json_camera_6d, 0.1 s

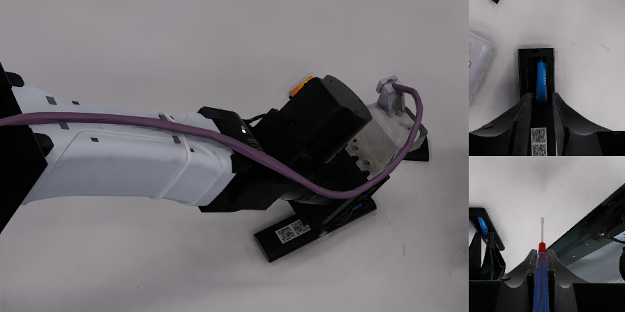R 275 54 641, -11 59 80, 47 74 -48, 13. L 124 58 741, 62 13 77, 45 74 -49, 24. Camera 696, 0 -53 -85
{"right": {"position": [0.275, 0.054, 0.641], "rotation": [0.874, -0.329, 0.356, 0.474, 0.739, -0.479], "gripper": 0.013}, "left": {"position": [0.124, 0.058, 0.741], "rotation": [0.639, -0.655, -0.404, 0.455, 0.745, -0.489], "gripper": 0.024}}

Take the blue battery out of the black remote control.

{"right": {"position": [0.275, 0.054, 0.641], "rotation": [0.874, -0.329, 0.356, 0.474, 0.739, -0.479], "gripper": 0.000}, "left": {"position": [0.126, 0.059, 0.746], "rotation": [0.645, -0.653, -0.398, 0.460, 0.747, -0.480], "gripper": 0.023}}
